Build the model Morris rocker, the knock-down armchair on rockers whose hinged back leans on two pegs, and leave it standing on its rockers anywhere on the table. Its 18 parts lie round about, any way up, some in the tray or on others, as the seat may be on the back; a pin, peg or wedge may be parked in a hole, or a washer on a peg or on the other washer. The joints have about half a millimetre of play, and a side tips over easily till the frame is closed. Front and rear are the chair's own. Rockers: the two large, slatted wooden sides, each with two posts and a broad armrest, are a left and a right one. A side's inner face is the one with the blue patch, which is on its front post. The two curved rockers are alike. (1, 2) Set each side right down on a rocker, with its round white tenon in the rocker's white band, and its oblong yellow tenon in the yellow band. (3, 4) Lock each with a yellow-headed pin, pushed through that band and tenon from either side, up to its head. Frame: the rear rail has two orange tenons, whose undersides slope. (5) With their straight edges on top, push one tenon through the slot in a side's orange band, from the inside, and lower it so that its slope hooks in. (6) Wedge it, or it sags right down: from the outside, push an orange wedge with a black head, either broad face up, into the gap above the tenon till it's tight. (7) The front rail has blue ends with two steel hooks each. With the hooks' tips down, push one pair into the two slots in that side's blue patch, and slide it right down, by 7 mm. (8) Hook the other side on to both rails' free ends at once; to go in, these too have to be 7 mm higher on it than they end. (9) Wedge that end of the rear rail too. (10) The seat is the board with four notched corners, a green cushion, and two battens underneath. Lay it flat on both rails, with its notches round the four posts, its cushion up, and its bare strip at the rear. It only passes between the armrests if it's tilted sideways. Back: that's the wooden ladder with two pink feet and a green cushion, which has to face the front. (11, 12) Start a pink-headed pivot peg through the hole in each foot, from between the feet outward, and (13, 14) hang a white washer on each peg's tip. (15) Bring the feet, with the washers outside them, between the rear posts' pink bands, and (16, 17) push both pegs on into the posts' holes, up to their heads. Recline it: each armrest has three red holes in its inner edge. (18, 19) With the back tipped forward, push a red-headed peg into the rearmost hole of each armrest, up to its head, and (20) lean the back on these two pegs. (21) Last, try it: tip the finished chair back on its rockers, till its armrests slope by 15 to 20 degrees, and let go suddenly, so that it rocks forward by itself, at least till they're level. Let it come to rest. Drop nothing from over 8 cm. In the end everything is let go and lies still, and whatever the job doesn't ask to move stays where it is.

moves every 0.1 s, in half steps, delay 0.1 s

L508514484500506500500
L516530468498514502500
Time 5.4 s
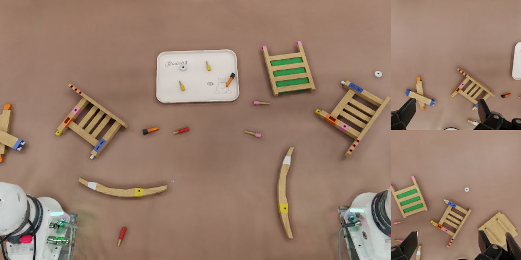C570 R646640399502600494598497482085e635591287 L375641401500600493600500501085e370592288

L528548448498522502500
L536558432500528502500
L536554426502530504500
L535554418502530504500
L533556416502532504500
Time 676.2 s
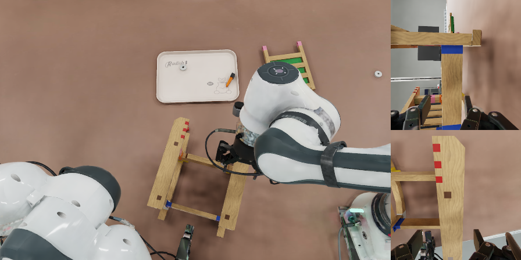C570 R525704291490595469597502474073e627590260 L491740260525515595496599485049e443636258

R506492510
R506492510
R504492510
R504494508
R502494504
hold
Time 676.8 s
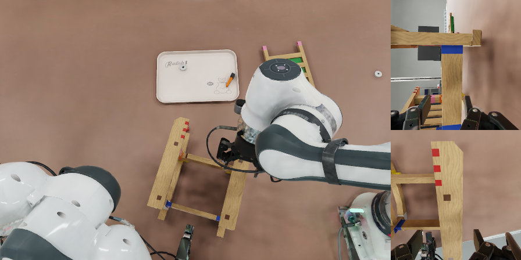C570 R525703293490595470596501473073e628590259 L491740260525515595496599485049e443636258

hold
hold
hold
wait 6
R490504522502502500500 L500478496498498502500
R480504544502504500500 L498456490498498504500
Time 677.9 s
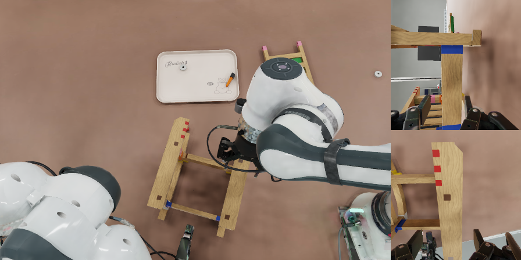C570 R526703293490595470596502473073e628590259 L491740260525516595497599485049e442634258

R468506570504508500500 L494428486496496508500
R455510588504512502500 L488408486494494512500
R447516594502514502500 L480398488494492512500
R445524596500514500460 L476396498492490516500
R445528598500514500460 L472400506490488518500
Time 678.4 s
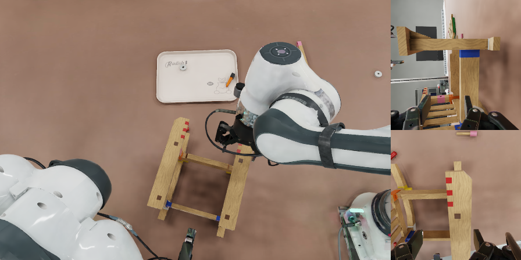C570 R523702307489596476595503470073e624590264 L492726257523520595492598481049e437626261

R443530600502516498460 L468406512488488520500
R452526574500514500464 L472434514490490516500
R454528572502514500478 L468438522488488518500
R457528578504514498491 L464440528486488522500
R459530590506514498500 L460432532482486526500
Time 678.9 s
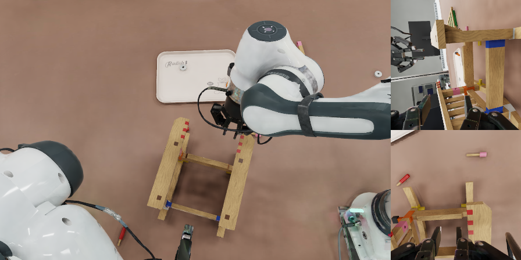C570 R519705322489597479594503465022e618591275 L489712259516528595483595474049e427613265

R464528570502512498500 L468444526484488520500
R466532574502512500500 L468440530482488518500
R467538580504514498500 L462440530480488520500
R469540592506514498500 L458436534478486524500
R470536570504512498500 L466446526482488518500
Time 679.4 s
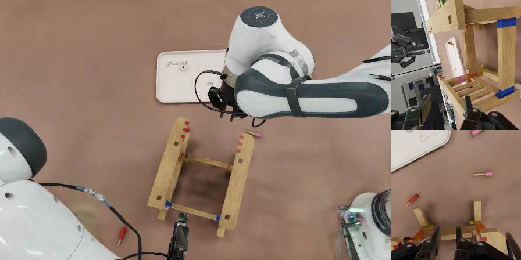C570 R518707337491598485592503461023e615592284 L484702265506540591473589463049e415603269

R470540572504512498500 L466442528480490516460
R473544578506512498500 L462444526478490518460
R475548588508514496500 L458438528474488520460
R476542570506512498500 L468444522482490514465
R478548570506510498500 L470440522482490510479
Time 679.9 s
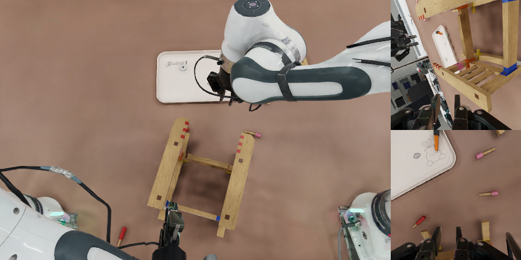C570 R519712351494599490590502457023e611595292 L480693272495552585465579450008e399595267

R480552574508510498500 L466440518478490512491
R483556584510512496500 L462438520474490514500
R480550566508510498500 L474442518480492508500
R482554566508510498500 L476442518480492504500
R482560568508508496500 L474450514476492504500
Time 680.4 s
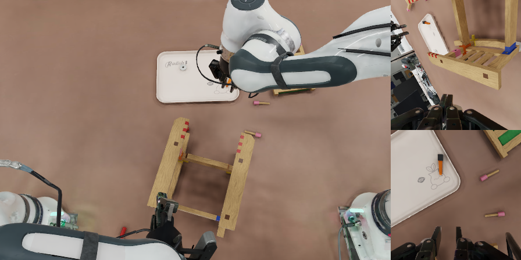C570 R521717365497600496589501454023e608599299 L474685277485561578461569439000e382591255

R488566576510508494500 L472454514468492508500
R482558558508508496500 L480464506474494504500
R482566556508508498500 L482470502470494502500
R484574556510508498500 L480480496468494502500
R488582562512506496500 L476486498462494504500
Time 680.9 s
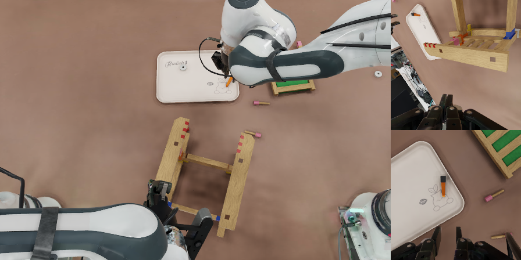C570 R525724377501600502588500452023e605603305 L469681282478570568460557428000e373592248

R484570546508506498500 L482486494470496502500
R482580542508506498500 L484488494468496500500
R482588542508504498500 L484492492464496498500
R486594544508504498500 L482494492460496498500
R486602540506504498500 L480494500454496496500
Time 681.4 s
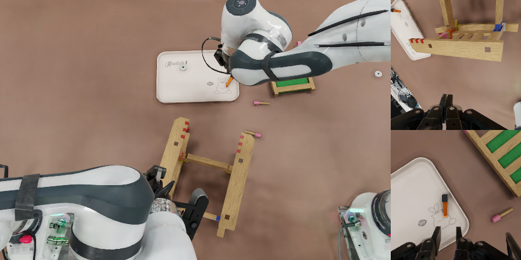C570 R528734386505600508587499451023e601608311 L465681286472580554461542418000e369592248

R484604536506504498500 L480492504448494494500
R478582524506504500500 L484494508444494488500
R472558512504504502500 L488494508442496484500
R470536502 L494494510442496478500
R472524498 L498494510444498474500
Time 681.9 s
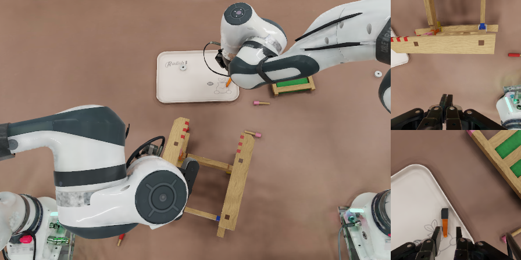C570 R529744391507599509587499451023e598614316 L461681293473593526466516407000e365591249

R474520498 L506496512448498468500
R478522496 L510500516450498462500
R480524496 L514518520456498458500
R486522498 L516536526458496454500
R492514502 L516552528466496454500
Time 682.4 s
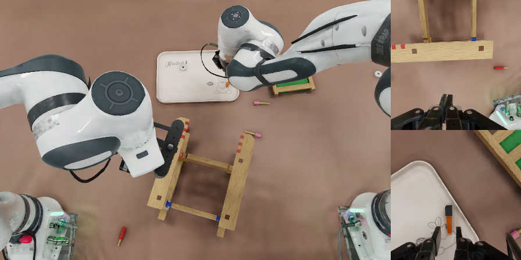C570 R526746390506599510586500449023e597615316 L460685302493600499469496405000e361591250

R498506504 L516562528472496456500
R502498504 L516560524478496462500
R502494502 L516562522484496464500
R502494500 L518562524486496464500
R502496498 L520566528488496462500
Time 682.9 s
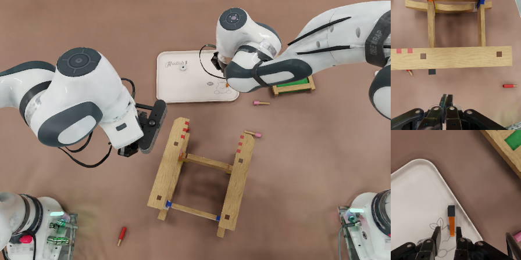C570 R526747391506599510586501449023e596616317 L460699310516598489469494405000e359591253

R504496496 L520544516488496472500
R504496496 L520550516490496476500
R504496496 L526554516490496476500
R504496496 L530568522492496472500
R504496496 L528554516492498480500
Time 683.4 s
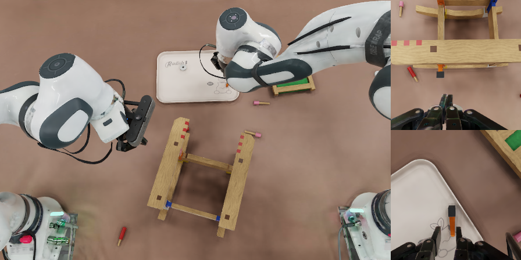C570 R526747391506599510586501449023e596616317 L459711317532594488470498405000e360590258

R504498496 L524564514494496484500
R504496496 L528568514494496484500
R504498496 L528576516494496482500
R504498496 L524560510494498488500
R504498496 L526560510496496492500
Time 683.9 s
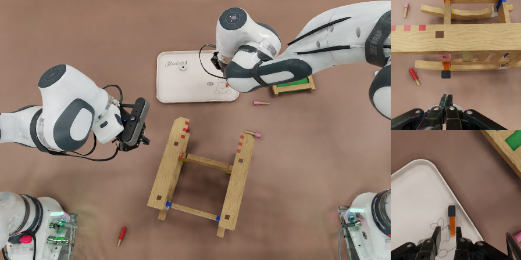C570 R526747391506599510586501449023e596616317 L457724320540591488470500404000e367589266

R504498496 L532554508496496492500
R504498496 L538550508496496490500
R504498496 L538538508496498492500
R504498496 L544532510496496494500
R504498496 L550526510496496494500
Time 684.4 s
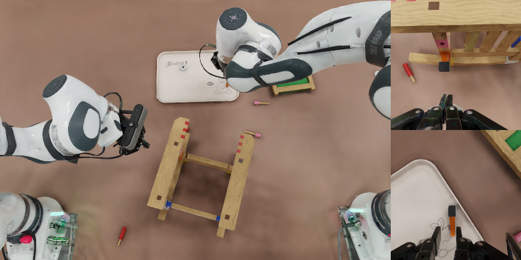C570 R526747391506599511586501449023e596616317 L456733320543590487471501404000e375589273

R504498496 L552522508498496494500
R502500496 L552518504498496496500
R502500498 L552518504
L552516502
L548512502496496496500
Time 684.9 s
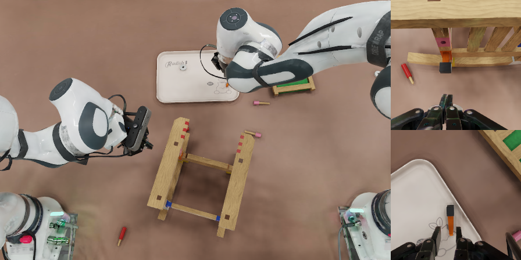C570 R526747391506599510586500449023e596616317 L459736321543589488471501404000e380590276

L548512500
L548510500
L546508500
L544506500
L542504500
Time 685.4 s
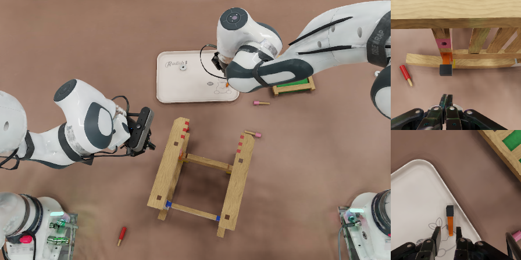C570 R526747391506599510586500449023e596616317 L460738321543589487471500404000e383591278

L540502500
L540500500
L540500500
L534502500
L522504502
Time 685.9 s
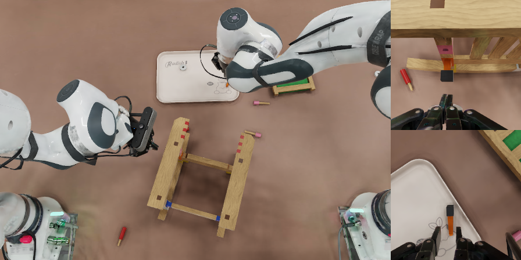C570 R526747391506599510586500449023e596616317 L464738320545589487472500404000e385591278

L510504504
L500502506
L496498504
L496496502
L496494498
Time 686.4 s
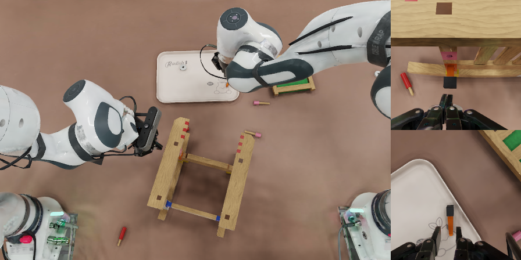C570 R526747391506599510586500449023e596616317 L466739321544589487473500404000e387592280

L498494496
L498494496
L498494496
L498494496
L498494496
L498494496
R498504500 L498494496
R498508500500500498500 L498496496
R498512502 L496498496
R498518502502502496500 L496500494
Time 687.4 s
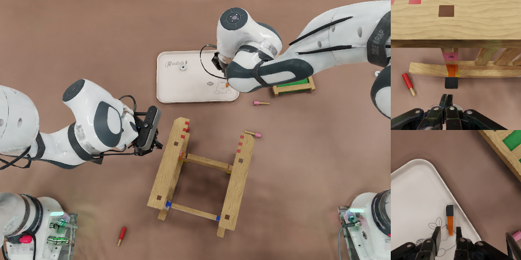C570 R527747390506599510586500449023e596616317 L466738321545588488473500404000e387592279

R498524504 L496500494
R496530506 L496500496
R496534506
R494536508
R494538510
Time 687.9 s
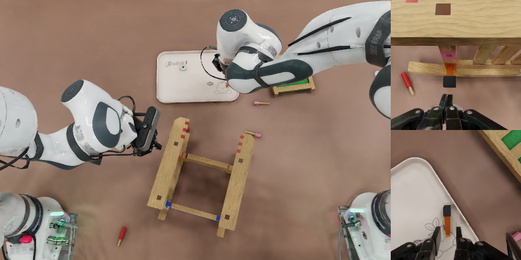C570 R527749390507599509586498450023e596616317 L465738321545588487473500404000e386592279

R492538514
R490538516506502500500
R490536520506502502500
R488532520506504502500
R488530520506504502500
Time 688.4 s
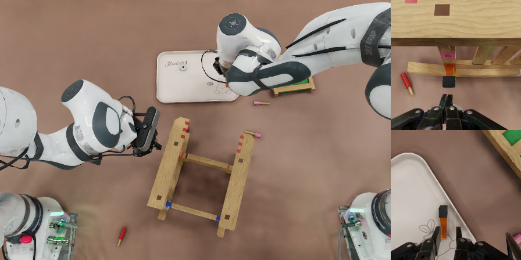C570 R528753389508599508587497450023e595618318 L465738321545588487473500404000e386592279

R488530522506504502500
R486530522506504502500
R486530522506504502500
R486530522508504502500
R484526522508504502500
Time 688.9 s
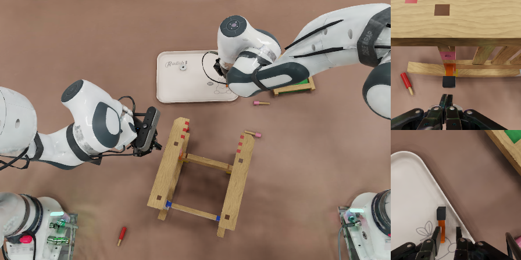C570 R529755389508599508587497450023e594619319 L465738321545588487473500404000e386592279

R484524522508504502500
R484520520506504500500
R486520520506504500500
R486520520506504500500
R486520520506504500500
R486520518506504500500
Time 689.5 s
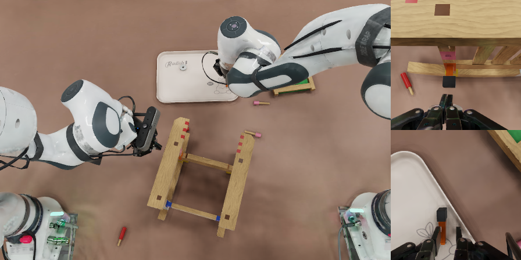C570 R528756390507599509586498450023e594620320 L465738321545588487473500404000e386592279

R490520514
R498518508
R504514504
R506504500
R504498500
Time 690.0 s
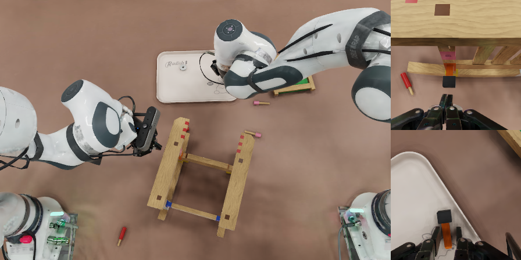C570 R526758392508599511586499449023e592622320 L465738321545588487473500404000e386592279

R504498500
R504498500
R504498500
R504498500
R504498500
R504498500
R504498500
R504498500
R504498500
R504498500500500500477
R504498500500500500477
R504498500500500500477
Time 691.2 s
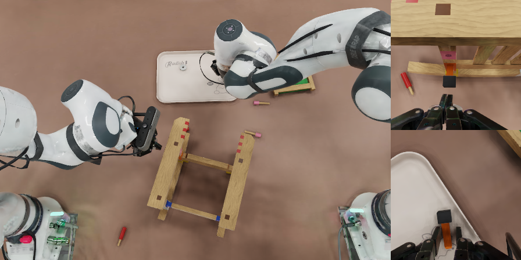C570 R527758392508599511586499448011e592622320 L465738321545588487473500404000e386592279

R502494496500498502489
R502492496500498502490
R502492496500498502490
R502492496
R502494496
R502494496
R502494496
R502494494
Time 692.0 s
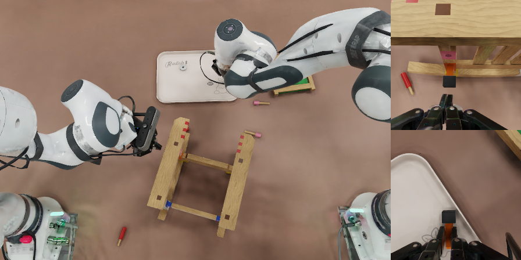C570 R527758392508599511586499448010e592622320 L465738321545588487473500404000e386592279

R502494494
R504494494
R504494494
R504494494
R504494494
R504494494
R504494494
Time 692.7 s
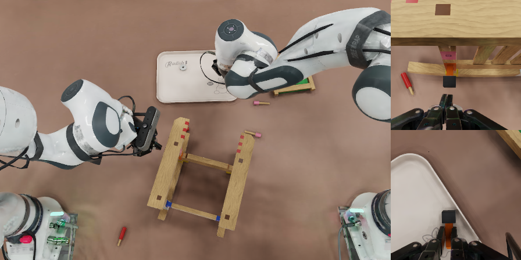C570 R527758392507599512586500449010e592622320 L465738321545588487472500404000e386592279

R504494494
R504494494
R502494496
R500494496
R500494498
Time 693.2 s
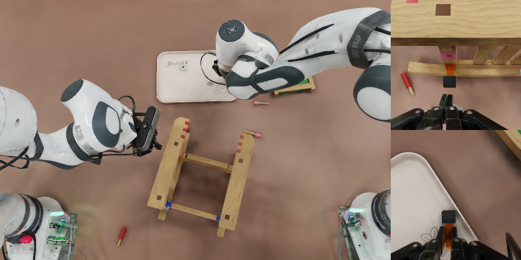C570 R527758392507599511586500449010e592621320 L465738321545588487472500404000e386592279

R500494500
R500494500
hold
hold
hold
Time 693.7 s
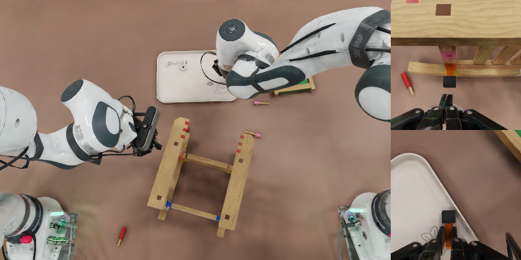C570 R527757391507599511586500449011e593621320 L465738321545588487473500404000e386592279

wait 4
R498496502
R498492502
R498476502
R498464502
R498450496500504500490
